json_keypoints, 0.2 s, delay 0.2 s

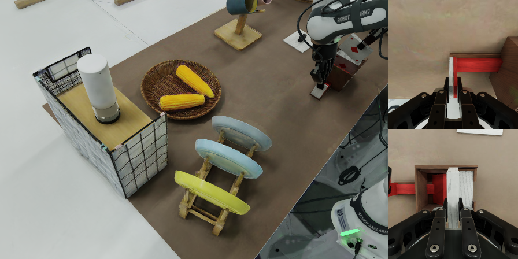R 330 -66 159, 25 0 -97, 0 -100 0, 18. L 351 111 63, -40 -1 -92, -1 -100 1, 14. Camera 246 960 732, 35 -45 -82, -72 -69 7
{"right": {"points": [300.2, -66.2, 274.9, 330.1, -47.2, 158.7, 330.2, -85.0, 158.7]}, "left": {"points": [398.8, 112.1, 172.8, 351.1, 94.3, 62.8, 351.3, 128.6, 62.5]}}

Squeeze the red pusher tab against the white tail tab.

{"right": {"points": [297.2, -63.5, 259.2, 326.4, -52.7, 142.9, 326.3, -72.7, 142.7]}, "left": {"points": [396.5, 112.9, 169.0, 347.2, 103.0, 59.6, 347.3, 123.0, 59.5]}}
